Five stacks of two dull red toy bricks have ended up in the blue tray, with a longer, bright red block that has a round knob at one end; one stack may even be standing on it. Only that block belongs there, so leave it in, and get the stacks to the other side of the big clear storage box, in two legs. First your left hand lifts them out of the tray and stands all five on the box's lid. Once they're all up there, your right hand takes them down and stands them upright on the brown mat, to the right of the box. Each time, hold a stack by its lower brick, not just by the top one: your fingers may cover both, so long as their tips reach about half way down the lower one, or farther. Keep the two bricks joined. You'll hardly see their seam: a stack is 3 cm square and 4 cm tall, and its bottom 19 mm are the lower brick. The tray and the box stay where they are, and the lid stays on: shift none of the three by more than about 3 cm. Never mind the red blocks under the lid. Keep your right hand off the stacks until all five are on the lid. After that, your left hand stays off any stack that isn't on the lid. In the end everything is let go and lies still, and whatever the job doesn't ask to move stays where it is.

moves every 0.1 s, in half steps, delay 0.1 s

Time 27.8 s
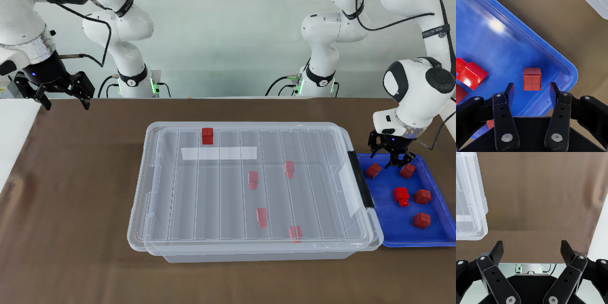C553 R410635382498600508400499496087e405581495 L631701393504600503437500578051e611582497

L508518510494500508500
L506514510494500508500
L504510512494498508500
L504508510494498508500
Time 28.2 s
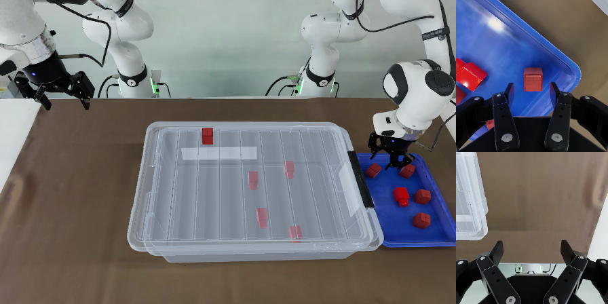C553 R410635382498600508400499496087e405581495 L632702393504600503438500578051e612582496

L504508512494498508500
L506508512496500508500
L504502512
L500496508
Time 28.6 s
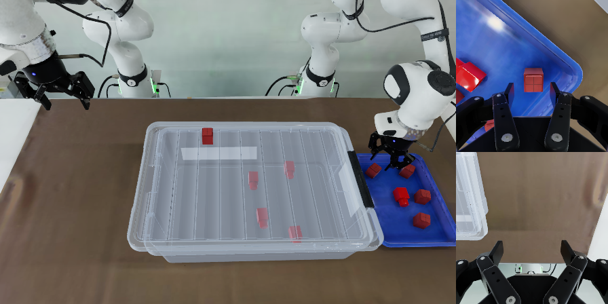C553 R410635382498600508400499496087e405581495 L633704393501600501437500578051e612582496

L496492504
L494490502
L494494502
L494498502
